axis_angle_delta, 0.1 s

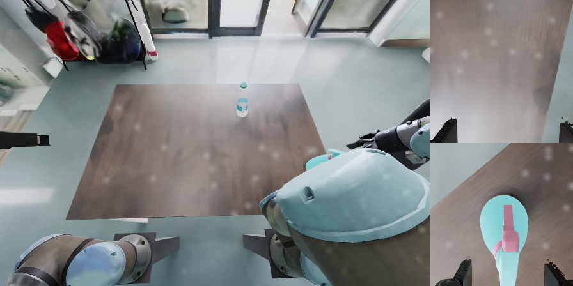R 326 -526 206, 16 21 -96, -78 62 1, 65. L 272 414 426, 48 -1 -88, -1 100 -1, 87. Camera 81 -4 754, 48 -3 -88, -3 -100 2

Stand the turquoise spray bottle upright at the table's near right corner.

right position: -0.8 -1.1 5.4; rotation: -0.96 -0.27 -0.04 0.4; gripper: 8.8
left position: 0.0 0.0 0.0
